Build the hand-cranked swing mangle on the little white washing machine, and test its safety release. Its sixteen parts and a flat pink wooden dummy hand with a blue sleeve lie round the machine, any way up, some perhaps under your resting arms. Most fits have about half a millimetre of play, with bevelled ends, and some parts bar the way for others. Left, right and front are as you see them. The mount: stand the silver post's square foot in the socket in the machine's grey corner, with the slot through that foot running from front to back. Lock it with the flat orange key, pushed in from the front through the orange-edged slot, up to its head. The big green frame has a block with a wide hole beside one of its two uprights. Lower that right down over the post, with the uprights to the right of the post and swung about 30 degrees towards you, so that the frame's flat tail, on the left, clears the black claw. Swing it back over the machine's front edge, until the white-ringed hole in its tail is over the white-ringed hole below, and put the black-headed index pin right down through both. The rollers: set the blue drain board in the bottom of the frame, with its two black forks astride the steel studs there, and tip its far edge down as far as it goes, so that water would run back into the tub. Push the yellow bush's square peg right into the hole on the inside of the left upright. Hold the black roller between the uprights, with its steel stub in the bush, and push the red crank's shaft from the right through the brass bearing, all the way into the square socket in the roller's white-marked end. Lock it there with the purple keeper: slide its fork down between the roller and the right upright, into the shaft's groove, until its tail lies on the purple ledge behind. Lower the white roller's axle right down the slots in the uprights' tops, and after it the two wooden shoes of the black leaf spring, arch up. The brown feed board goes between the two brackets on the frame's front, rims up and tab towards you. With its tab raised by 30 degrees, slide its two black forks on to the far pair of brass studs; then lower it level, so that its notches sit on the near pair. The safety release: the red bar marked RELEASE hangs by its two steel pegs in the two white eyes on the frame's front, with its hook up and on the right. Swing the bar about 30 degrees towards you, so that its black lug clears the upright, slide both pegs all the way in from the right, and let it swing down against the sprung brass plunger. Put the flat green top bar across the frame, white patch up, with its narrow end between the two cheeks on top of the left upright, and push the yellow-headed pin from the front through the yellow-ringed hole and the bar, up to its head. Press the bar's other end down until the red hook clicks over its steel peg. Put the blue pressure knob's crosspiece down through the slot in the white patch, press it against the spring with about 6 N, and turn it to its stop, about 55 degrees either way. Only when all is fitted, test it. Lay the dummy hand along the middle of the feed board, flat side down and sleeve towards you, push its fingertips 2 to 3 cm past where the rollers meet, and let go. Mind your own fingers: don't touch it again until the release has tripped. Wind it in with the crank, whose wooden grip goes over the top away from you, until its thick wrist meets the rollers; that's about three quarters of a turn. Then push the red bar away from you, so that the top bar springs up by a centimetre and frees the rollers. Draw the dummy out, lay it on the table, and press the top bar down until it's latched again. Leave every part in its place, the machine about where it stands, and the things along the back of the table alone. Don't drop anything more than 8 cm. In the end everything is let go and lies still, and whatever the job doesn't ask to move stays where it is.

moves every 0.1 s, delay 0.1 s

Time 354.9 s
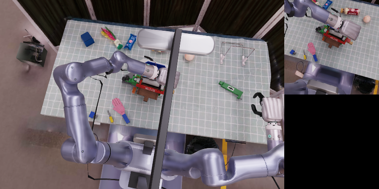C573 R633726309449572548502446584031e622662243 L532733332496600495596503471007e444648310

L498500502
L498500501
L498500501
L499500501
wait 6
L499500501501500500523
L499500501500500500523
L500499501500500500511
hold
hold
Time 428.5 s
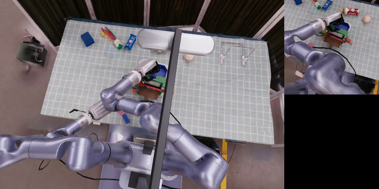C573 R515731342522597491527503596014e514666282 L449769304500600499585501552040e387669253

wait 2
R500502499500493500491
R500502499500486500491
R500501500499483500491
R500500500499483500491
R500500499499483500491
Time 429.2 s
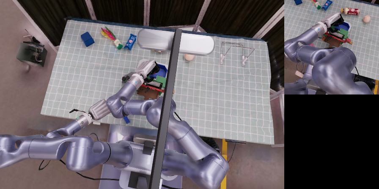C573 R515731342523597496510502599014e520659285 L449769304500600499585501552040e387669253

R500500499500483500491
R500500500500483500491
R500501500500483499491
R500501500500483499491
R500501500500483500491
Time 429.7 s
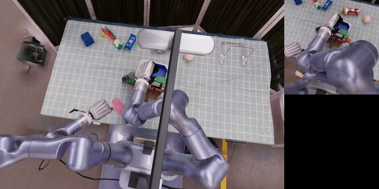C573 R515731342523597504477501597014e529649288 L449769304500600499585501552040e387669253

R500501500500483500491
R499501499500483500491
R499501499499483500491
R499501499499483500491
R500501499500483500491
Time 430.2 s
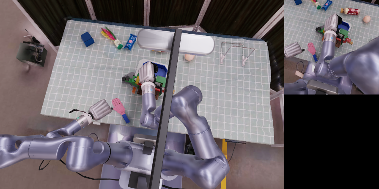C573 R515731342521597511453501588014e537644290 L449769304500600499585501552040e387669253

R500501499500483500491
R500501499500483500491
R500501499500483500491
R500501499500483500491
R500501499500484500491
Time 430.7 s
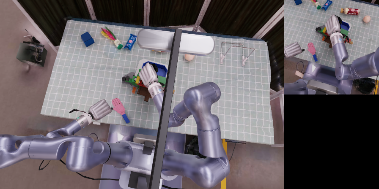C573 R515731343517597518429500570014e550643292 L449769304500600499585501552040e387669253

R499501498499490500491
R500500500500500500491
R500500500500500500491
hold
hold
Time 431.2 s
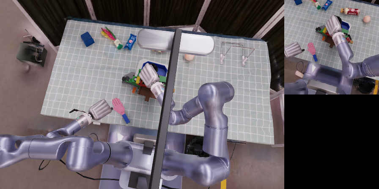C573 R515731343517597519423501563014e560644294 L449769304500600499585501552040e387669253

hold
Re495497498
R500500500500499500522
R500500499500499499522e502501501
R500500499500500500512
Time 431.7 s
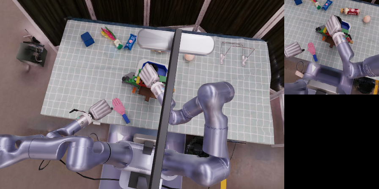C573 R515731343517597519422502563019e559644294 L449769304500600499585501552040e387669253

R499498501
R499497502
R499497502
R500497502
R500497502
R499497502
R499497502
R499497502
R499497503
R499497503
R499497502
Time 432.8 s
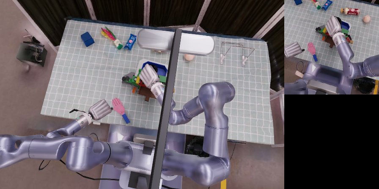C573 R515732342518597518422502563024e560644294 L449769304500600499585501552040e387669253

R499497501
R499497502
R499497502
R499497502
R499497502
R499497502
R499497502
R499497502
R500498501
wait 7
R498489498
R495478495
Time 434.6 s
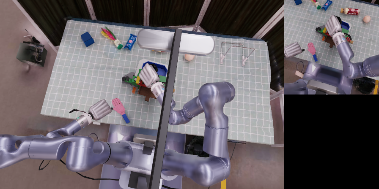C573 R515730342517597518423502563024e560642293 L449769304500600499585501552041e387669253

R493473499498502502518
R494475504494506503518
R500483509491510505510
R503491511490512508500e510488490
R509498510489514508500e511494494
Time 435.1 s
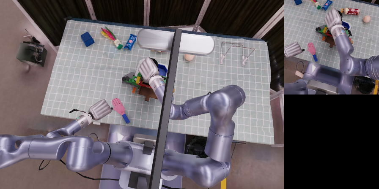C573 R514721344513599507429504571038e562632286 L449769304500600499585501552041e387669253

R510500508488514508500
R511501506488514508500
R512502505488514508500
R513503503488514508500
R513504501488514508500
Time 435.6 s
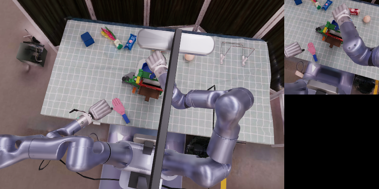C573 R521722347499599484449513585038e565629283 L449769304500600499585501552041e387669253

R514506499488514508500
R515506498488514508500
R516508496488514508500
R517509495489515509500
R518511494488515509500
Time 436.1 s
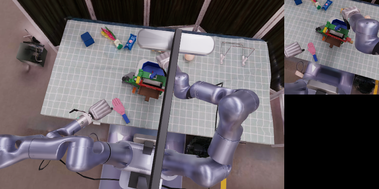C573 R530726345478591464470528591038e569629282 L449769304500600499585501552041e387669253

R520512493488515508500
R519513491488515509500
R520514489488514508500
R521516489488515508500
R521517488488515508500
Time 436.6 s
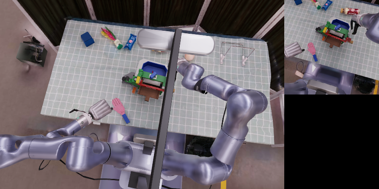C573 R539733341458579455486544589038e576632283 L449769304500600499585501552041e387669253

R522519486488515508500
R523520485488515508500
R524522484488514508500
R524523484488514508500
R514514490492509505500
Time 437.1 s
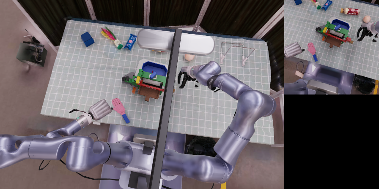C573 R551743333437562453501561579038e587639284 L449769304500600499585501552041e387669253

R514514490493509505500
R517518488491511507500
R517517489492509504500
R515516490493509505500
R516518489492509506500
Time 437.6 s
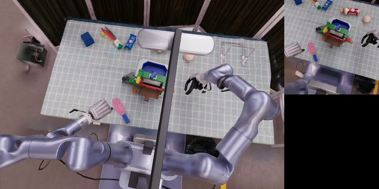C573 R560750328424549457507572570038e595647284 L449769304500600499585501552041e387669253

R519519487492510505500
R513515491494507504500
R511512493495505503500
R509511494496505503500
R507509496497504503500
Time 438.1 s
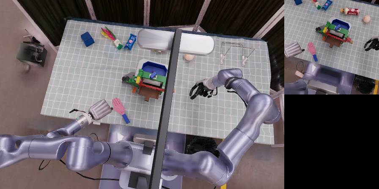C573 R568758323416540462511579560038e601655283 L449769304500600499585501552041e387669253

R506507497498503502500
R504506497498502501500
R503505497498502501500
R503505498
R503505498499502502500
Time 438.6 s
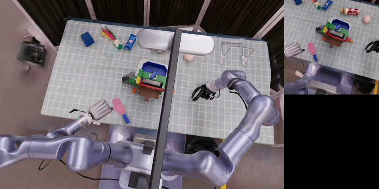C573 R571761321414537465512582556038e603659282 L449769304500600499585501552041e387669253

R503505498498502502500
R501503499
hold
hold
hold
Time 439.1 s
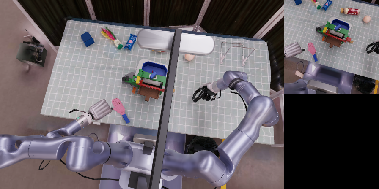C573 R573763320413535466512583554039e603661282 L449769304500600499585501552041e387670253

hold
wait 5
L511503502499499498500
L520505504498499495500
L522505504497498494500
L511503503499499497500
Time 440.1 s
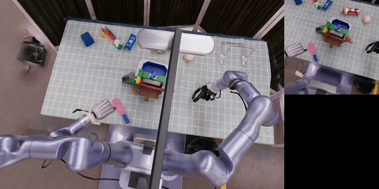C573 R572763321413534466511583554039e603661282 L454770305504600497585498553041e387673254

L509503500499500498500
L510504500498500498500
L511504500
L509502501499500499500
L508502500498499498500
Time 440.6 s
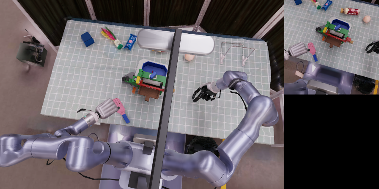C573 R572763321413534466511583554039e603661282 L459772305507600495584497554041e387678254

L507503500
L508502500499500499500
L507502500
L504501501
hold
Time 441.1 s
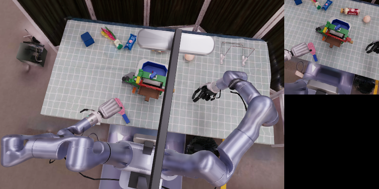C573 R572763321413534466511583554039e603661282 L462773305509599493584497554041e387681254

hold
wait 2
L512507494497501498500
L524514488493501497500
L529517485492502498500
L528517486492502498500
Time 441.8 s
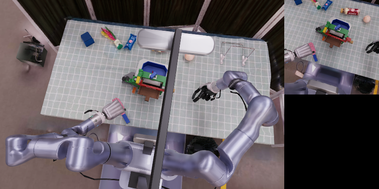C573 R572763321413534466511583554039e603661282 L468777302510599487585498553041e389686254

L524516487493501498500
L518514489494500498500
L512510492495500499500
L506511496e505512496
L503512497
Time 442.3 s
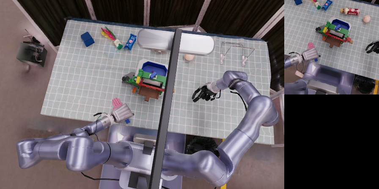C573 R572763321413534466511583554039e603661282 L478783297512597478586501551041e392697252

L501512497
L501510498
L501508498
L501507498
L502507498
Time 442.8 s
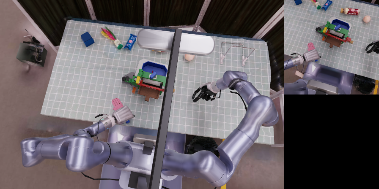C573 R572763321413534466511583554039e603661282 L479788296512597477586501552041e394700253

L501507498
L501506498
L501503499
hold
L500500500500500500460
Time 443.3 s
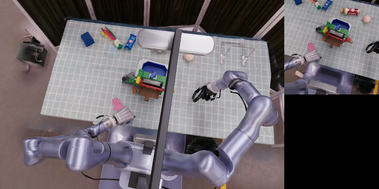C573 R572763321413534466511583554039e603661282 L479791295512597477586501552041e394702254

L500500500500500500460
L500500500500500500483
L499500500500500500485
L499500500500500500485
L499501500500500500485
L499501500
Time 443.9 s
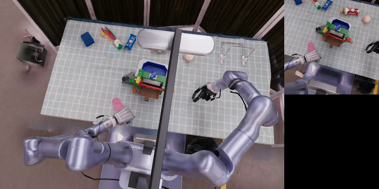C573 R572763321413534466511583554039e603661282 L480791296513596477586501552021e394701253

hold
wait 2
L499485500
L499470500
L490456502
L480451502
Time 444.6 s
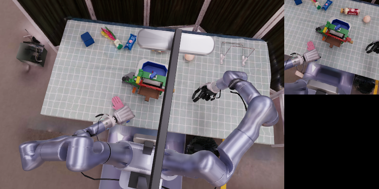C573 R572763321413534466511583554039e603661282 L479782296513597478586501551021e393696251

L478451504500507501490
L482452502500514501490
L489455503505521503490
L497460501505522502490
L506468497503522502490
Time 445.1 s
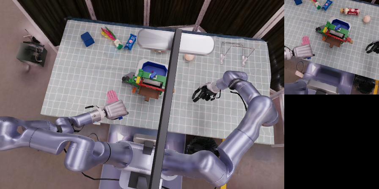C573 R572763321413534466511583554039e603661282 L472758296509596473593501535021e390662269

L512472497503522502490
L521480495502521501490
L527485495502522500490
L531492493501520501490
L532497493501517501490
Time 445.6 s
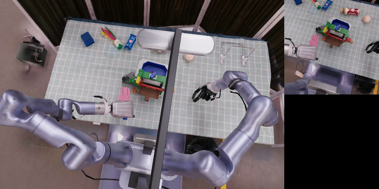C573 R572763321413534466511583554039e603661282 L483747293497596474600503496021e403646286

L528500493501513500490
L523502496501509500490
L519504497500507500490
L516504497500505500490
L512503497500504500490
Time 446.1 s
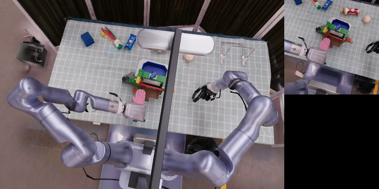C573 R572763321413534466511583554039e603661282 L494747291492597475598503481021e411649296

L510502498
L508502499500502500490
L508502499500503500490
L508502499
L507502498500502500490
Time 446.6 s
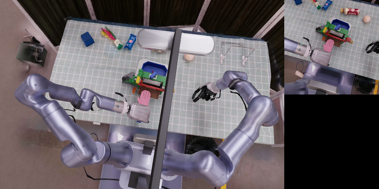C573 R572763321413534466511583554039e603661282 L499749290491597476597503476021e414651300

L506501498
L504500499
hold
hold
hold
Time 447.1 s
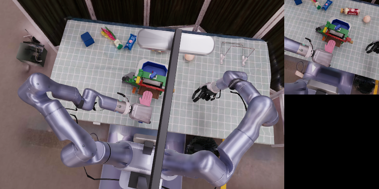C573 R572763321413534466511583554039e603661282 L500749290491597476597503475021e415652301

L501501502
L502502505
L502502507
L502502506
L501502506
L501502505
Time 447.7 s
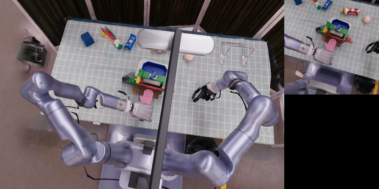C573 R572763321413534466511583554039e603661282 L501750293491597476597503475021e417652302

L501502505
L501502505
L501502506500501500490
L502502506
L502502506
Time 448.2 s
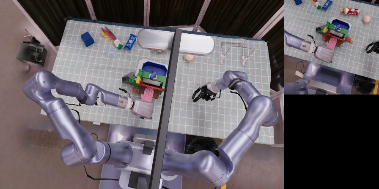C573 R572763321413534466511583554039e603661282 L502751296491597476597503474021e419652304

L501501505
L501502505
L501502506
L501502506
L501501506
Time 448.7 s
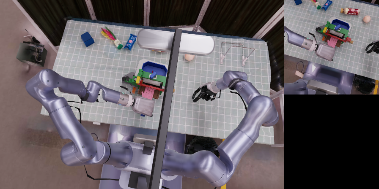C573 R572763321413534466511583554039e603661282 L503751299491597476597503474021e421653305

L501501505
L501502506
L501502505
L501501505
L501500505
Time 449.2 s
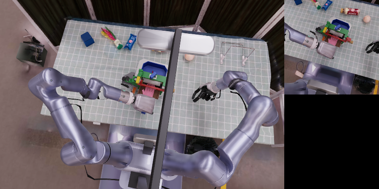C573 R572763321413534466511583554039e603661282 L504752302491597476597503474021e423653306

L501500506
L502500506
L502500507
L502500507
L501500507
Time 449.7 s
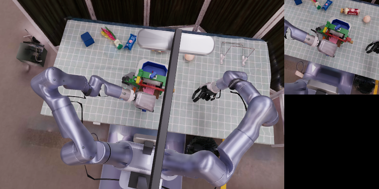C573 R572763321413534466511583554039e603661282 L505752305491597476597503475021e425653307

L501500506
L502500507
L502500507
L502500507
L502500507
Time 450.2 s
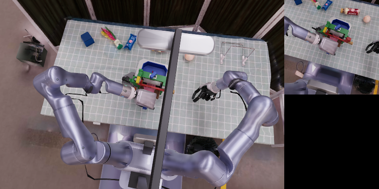C573 R572763321413534466511583554039e603661282 L505752309491597476597503474021e427653308

L501500505
L500500502
hold
hold
hold
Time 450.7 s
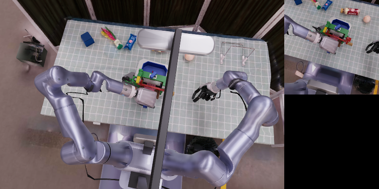C573 R572763321413534466511583554039e603661282 L506752310491597476597503474021e428653308

L500500501501500499527
L500500501501500499527
L500500500500500500516
L500500500499500500505
hold
hold
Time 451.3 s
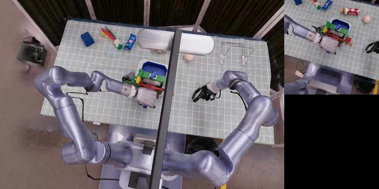C573 R572763321413534466511583554039e603661282 L506752310492597477597502474036e428653308

hold
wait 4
R486502504504498498500 L500493501
R472505508507497496500 L501486503
R465505510508495496500 L502482506
R480503506505496497500 L501489504
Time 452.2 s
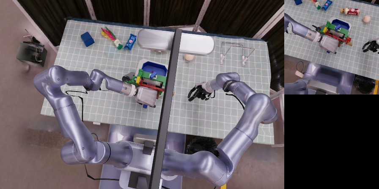C573 R565764323414539467513579559039e600658284 L506749311491597476597502474036e428651307

R480503506505496497500 L491489506504499499481
R473505508506496495500 L482485509507498497481
R463505510508494495500 L479482512509497496492
R477503505505495497500 L488488507505498498500
R493501500501496499500 L483490508508496497500
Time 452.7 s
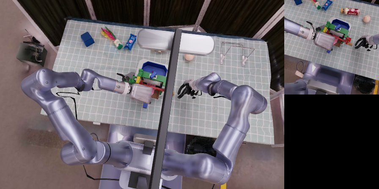C573 R552766327418548467515572568040e589654290 L500742314495599484597501476021e421645302

R502501500 L474488512515495494500
L479492510509495496500
Re496497501 L482493509509495496500
Re496497501 L480489511515495494500
L475491512516493493500
